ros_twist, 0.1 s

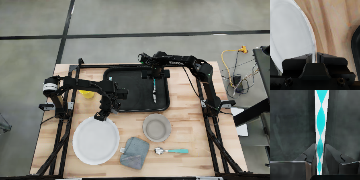R 230 -122 37, 0 0 -100, 1 -100 0, 10. L -51 191 99, -49 18 -85, 80 -29 -52, 6. Camera -321 7 1024, 44 1 -90, -1 -100 -1

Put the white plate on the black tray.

right_twist: {linear: {x: 0.003, y: 0.011, z: -0.052}, angular: {x: 0.02, y: -0.01, z: 0.05}}
right_gripper: {position: 0.000}
left_twist: {linear: {x: 0.000, y: 0.000, z: 0.000}, angular: {x: 0.00, y: 0.00, z: 0.00}}
left_gripper: {position: 0.000}
